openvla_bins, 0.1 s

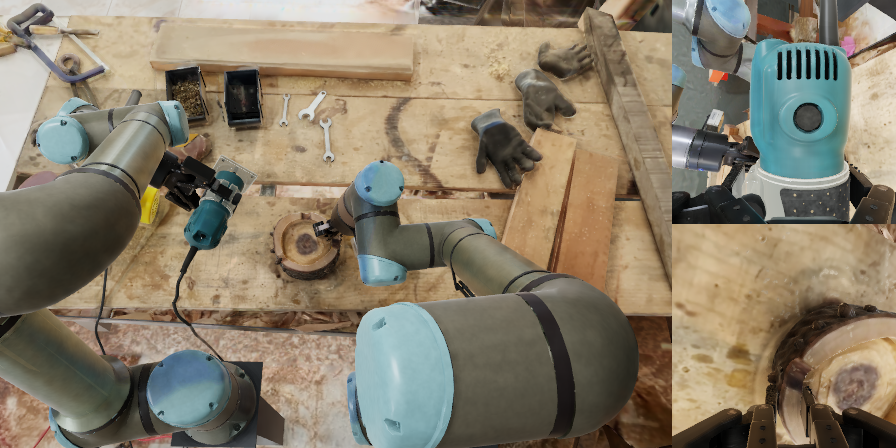R -3 20 1046, -25 28 93, -92 23 -32, 21. L -229 -39 948, 81 51 28, -51 38 77, 81. Camera 991, 0 -46 -89

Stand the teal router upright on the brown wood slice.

128 128 128 128 128 128 0 140 130 127 96 125 133 117
